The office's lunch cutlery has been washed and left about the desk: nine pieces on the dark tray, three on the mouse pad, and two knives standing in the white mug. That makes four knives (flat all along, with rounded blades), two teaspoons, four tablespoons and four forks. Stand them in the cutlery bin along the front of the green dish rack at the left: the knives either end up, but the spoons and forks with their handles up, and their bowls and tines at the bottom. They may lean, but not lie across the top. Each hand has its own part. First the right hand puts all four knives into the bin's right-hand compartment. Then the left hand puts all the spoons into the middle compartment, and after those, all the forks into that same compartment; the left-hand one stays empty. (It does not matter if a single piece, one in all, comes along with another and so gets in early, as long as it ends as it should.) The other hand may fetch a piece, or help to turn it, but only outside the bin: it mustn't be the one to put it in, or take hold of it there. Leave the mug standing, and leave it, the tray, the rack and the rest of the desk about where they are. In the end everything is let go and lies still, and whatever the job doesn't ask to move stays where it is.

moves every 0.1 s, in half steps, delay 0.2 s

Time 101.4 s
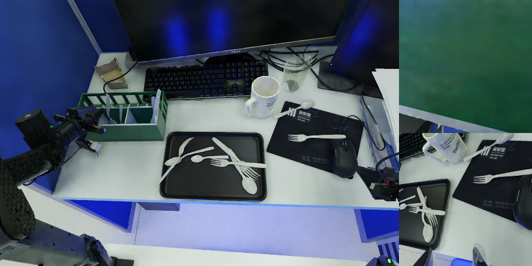C560 R576635298459559570587547511030 L415653358536537586407507536025

L502464446490506507500
L526474444485510513500
L545484447479514519500
L557494452474516524500
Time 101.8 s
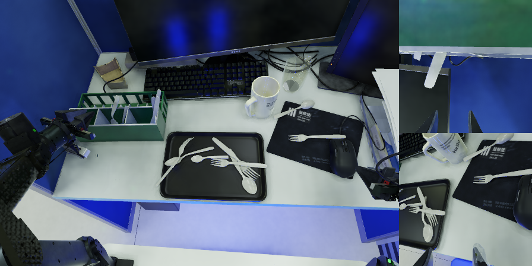C560 R576635298459559570587547511030 L414645349536540584407504537025

L563502456472516526500
L565506460472516528500
L566508462472516528500
L566508468474514528500
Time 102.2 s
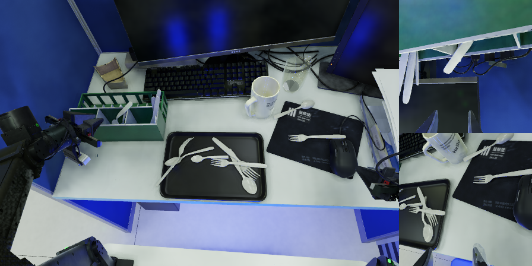C560 R576635298459559570587547511030 L425642341539555574412497548025

L566510470474514530500
L566512474474514530500
L564512474474512530500
L563516478472512530500
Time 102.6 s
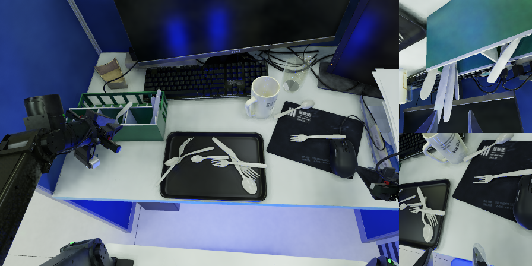C560 R576635298459559570587547511030 L439642336536571560421490560025

L563518478472512530500
L561522480474510530500
L561522482474510530500
L559524486476512532500
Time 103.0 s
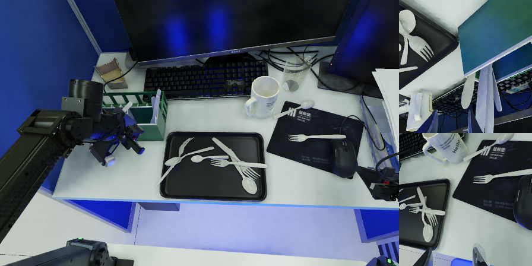C560 R576635298459559570587547511030 L453644333529585544431487571025

L557526486476512532500
L555530486476514532500
L555530488476514532500
L554534492476514534500
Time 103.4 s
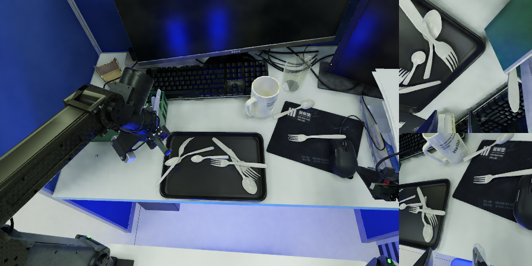C560 R576635298459559570587547511030 L467648332518594529441487580025

L550536493476514534500
L544540495476514534500
L540542497476516534500
L518526495484510525500
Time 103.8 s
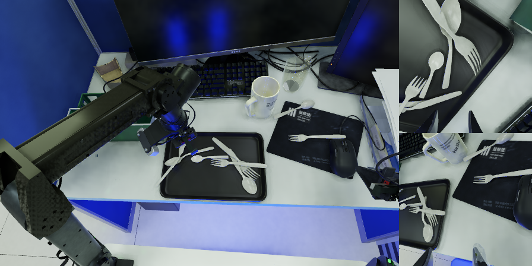C560 R576635298459559570587547511030 L480654332504599514453490588025

L510524495485510523500
L510524499485510523500
L514532501485512523500
L501518492489508519500
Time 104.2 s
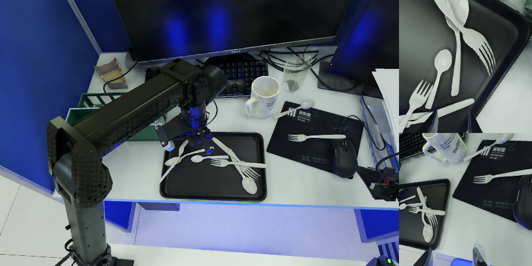C560 R576635298459559570587547511030 L488660334493600503460494591025

L496510496493508516500
L496510498493508516500
L496516498491508517500
L494512494491506515500
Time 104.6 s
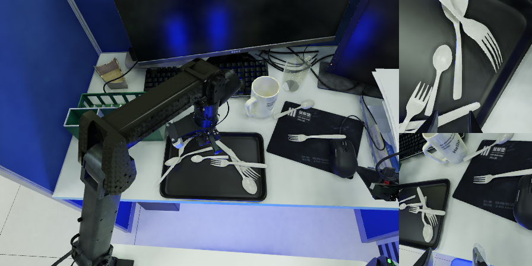C560 R576635298459559570587547511030 L491665335486599498465497594025

L492508497493506514500
L492506497495506514500
L494508496495506514500
L494506496493506513500
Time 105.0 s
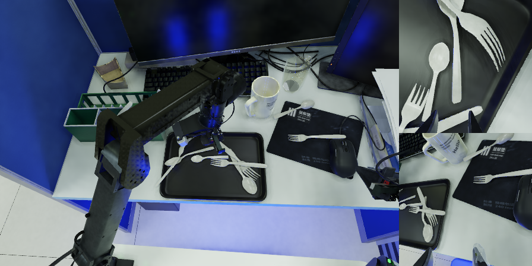C560 R576635298459559570587547511030 L493668336481598495468499595025

L490502495495506510500
L485496491497504510500
L485494491499502508500
L486494493499502508500
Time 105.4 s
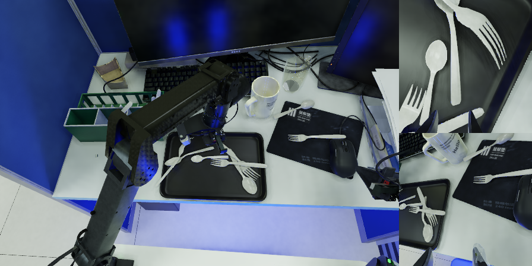C560 R576635298459559570587547511030 L494670336479597493470500595025

L487494493499502508500
L488492495499502508500
L492494495
L494498496
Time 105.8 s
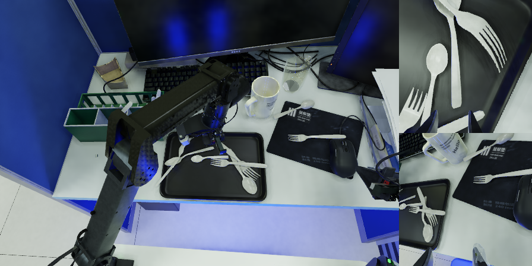C560 R576635298459559570587547511030 L493670336477597493470500595025

hold
hold
hold
hold
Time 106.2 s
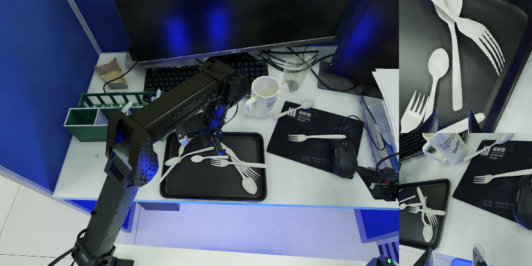C560 R576635298459559570587547511030 L492669335475597492471500596025

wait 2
L500510498
L498522498
L496538498
L496544502
L496540504
L498534506504502496500
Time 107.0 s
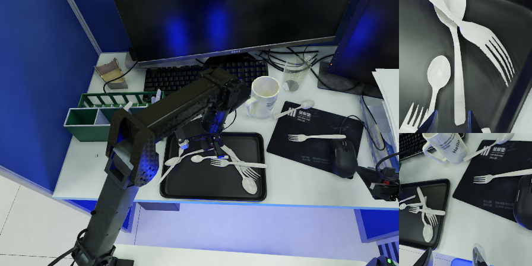C560 R576635298459559570587547511030 L491675334473596491471501596025

L498526506504502496500
L500520506
L500508506
L503504508
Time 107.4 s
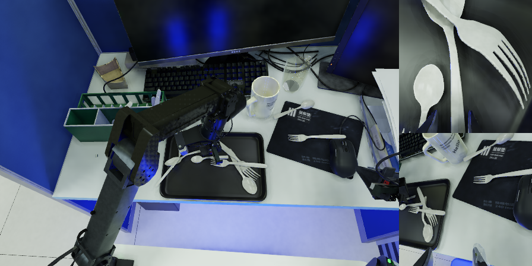C560 R576635298459559570587547511030 L490682334474596491471501596025

L502504506502500498475
L502504506502500498475
L502504502500500498488
L502504500500500498490
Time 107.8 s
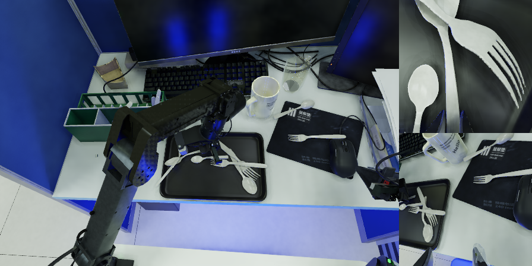C560 R576635298459559570587547511030 L490682335474596493472499596012

L502504500500500498490
L502504500500500498490
L502492500501500492490
L504480500503500486490
L508464501508500475490
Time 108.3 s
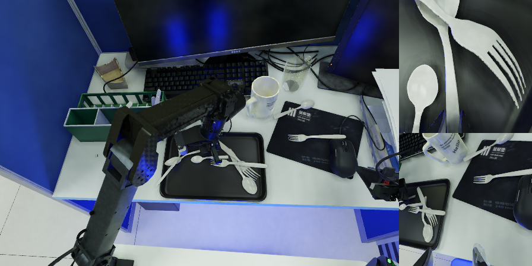C560 R576635298459559570587547511030 L490682335474596493472499596011

L508452503512500465490
L511444507517500461490
L511444509519500461490
L511446509519500461490
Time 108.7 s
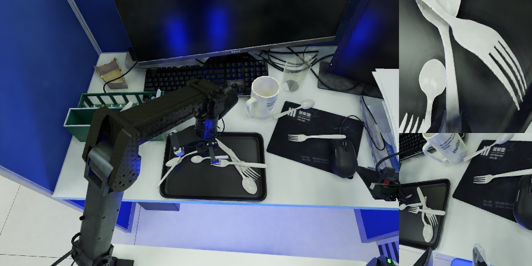C560 R576635298459559570587547511030 L490678334490599497472500596011

L511446507517500459490
L511448507517500459490
L511448507517500459490
L509450507519500459490
